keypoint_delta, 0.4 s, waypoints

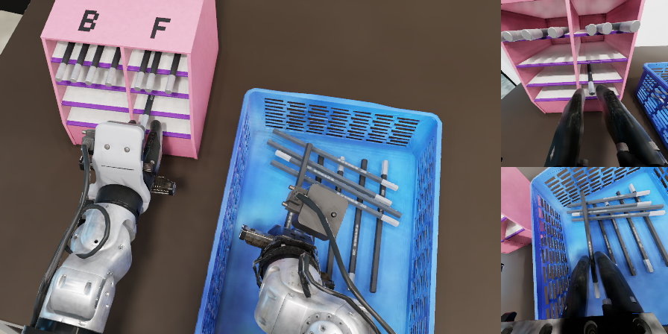R 40 676 256, 3 75 66, 95 19 -26, 7. L -127 642 375, 11 27 96, 99 0 -12, 15. Camera 730, 0 89 45, 100 0 0

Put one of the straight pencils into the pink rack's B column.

R512507474495458533480462538 L501492469511494500502495503
